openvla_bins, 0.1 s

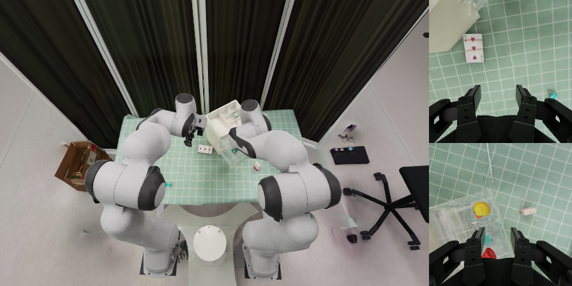R 200 -16 1229, 17 42 89, 26 85 -46, 37. L -126 -15 1220, -1 52 85, -18 84 -51, 48. Camera 1265, 0 -51 -86

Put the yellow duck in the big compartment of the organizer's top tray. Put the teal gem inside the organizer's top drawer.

129 126 129 124 124 114 112 121 137 129 129 123 120 145
